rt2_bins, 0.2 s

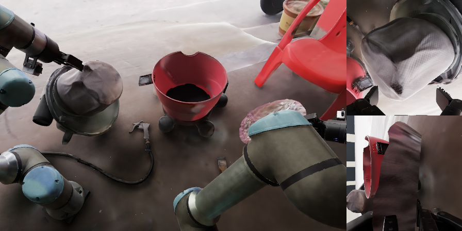R 528 -461 261, 14 88 -45, -9 -44 -89, 26. L 371 363 428, 48 1 -88, -1 100 0, 87. Camera -73 -208 975, 55 21 -81, 36 -93 0

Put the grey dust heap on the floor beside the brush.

0 93 109 68 130 127 128 254 128 128 128 128 128 128 1
